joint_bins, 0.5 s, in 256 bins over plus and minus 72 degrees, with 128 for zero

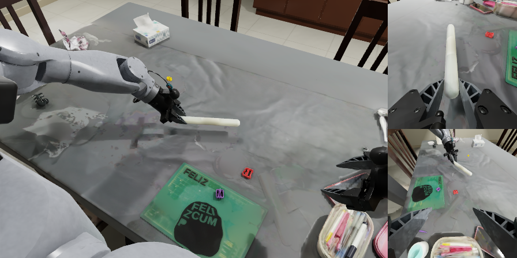R joints 143 14 -148 -70 39 -1 81, 417 -359 229, 17 68 -71, 97 -25 0, 82. L joints 16 -58 23 -53 -67 3 -36, 551 104 49, 28 -61 -74, -91 -41 0, 26. Camera 26 -221 714, 58 31 -76, 48 -88 0

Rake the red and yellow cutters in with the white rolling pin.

128 128 128 128 128 128 128 255 131 144 122 125 116 137 144 0
